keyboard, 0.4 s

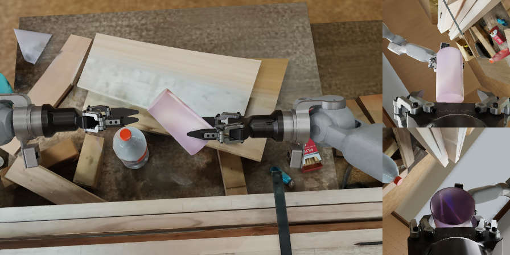R -1 937 344, -100 2 -2, 0 -78 -62, 71. L -109 912 364, 99 7 9, -11 85 51, 101. Camera 1297, 0 94 35, 100 0 0

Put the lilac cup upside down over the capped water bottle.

R> x41
